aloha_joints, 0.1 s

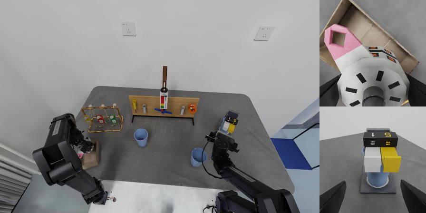R joints 13 65 16 33 38 12, 331 -341 146, 86 -44 -26, -46 -89 0, 69. L joints 35 89 66 -66 2 -116, 226 449 101, 0 -1 -100, 48 88 0, 74. Camera -101 2 845, 67 4 -75, 7 -100 1
[0.619, 1.556, 1.153, -1.146, 0.030, -2.029, 0.82, 0.221, 1.134, 0.274, 0.576, 0.659, 0.206, 0.76]

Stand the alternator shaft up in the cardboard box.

[0.623, 1.560, 1.135, -1.124, 0.030, -2.016, 0.68, 0.221, 1.134, 0.274, 0.576, 0.659, 0.206, 0.76]
